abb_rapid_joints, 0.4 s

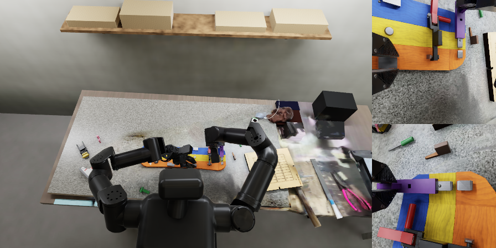R joints 73 -151 -46 -92 31 -17 61, 512 -229 51, 34 -34 -88, 1 93 -36, 10. L joints -59 38 -80 -110 37 42 -28, 373 -61 36, 0 -64 -76, -100 1 0, 20. Camera -151 -37 1344, 53 2 -85, 5 -100 0
T_ROB_R: MoveAbsJ [73.4,-151.3,-45.6,-92.4,30.7,-16.9,61.0], vmax, fine, tool0;
T_ROB_R: g_MoveTo 10.0;
T_ROB_L: MoveAbsJ [-58.9,38.5,-80.4,-109.8,37.4,42.4,-28.3], vmax, fine, tool0;
T_ROB_L: g_MoveTo 19.9;

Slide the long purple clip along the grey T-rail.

T_ROB_R: MoveAbsJ [73.1,-150.6,-45.5,-93.9,30.9,-16.2,61.5], vmax, fine, tool0;
T_ROB_R: g_MoveTo 0.0;
T_ROB_L: g_MoveTo 0.0;
